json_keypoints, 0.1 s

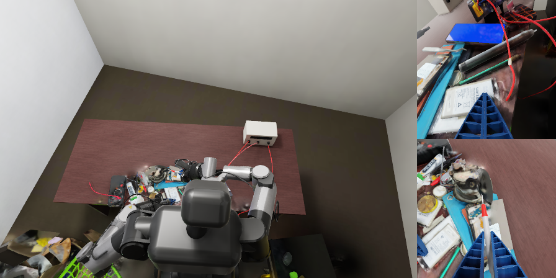R 380 133 104, 21 62 -75, 95 -31 1, 10. L 236 164 26, 47 -73 -49, -88 -37 -30, 0. Camera -124 -33 1399, 50 1 -87, 6 -100 2
{"right": {"points": [354.5, 58.7, 194.8, 366.1, 137.8, 104.1, 394.3, 128.6, 104.6]}, "left": {"points": [179.7, 251.9, 85.3, 227.4, 160.5, 23.1, 245.0, 167.8, 29.0]}}

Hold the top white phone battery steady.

{"right": {"points": [293.4, 59.3, 190.3, 292.0, 138.6, 99.8, 311.7, 135.6, 99.0]}, "left": {"points": [179.6, 252.1, 85.6, 227.1, 160.8, 23.2, 244.8, 168.1, 29.2]}}
